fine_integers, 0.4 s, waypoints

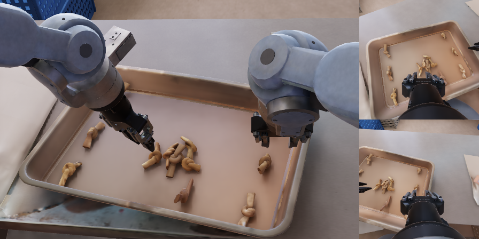R 567 -244 98, 44 -1 -90, 0 -100 1, 34. L 588 2 74, 26 -17 -95, -53 -85 0, 34. Camera 0 -198 705, 71 15 -69, 11 -99 -11
56721,-24438,9829,30549,22,7078,3410,58788,192,7388,29036,-8251,4638,3433

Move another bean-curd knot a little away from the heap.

56723,-24443,9833,30544,32,7101,3514,60722,-913,2475,28724,-9051,4638,3454
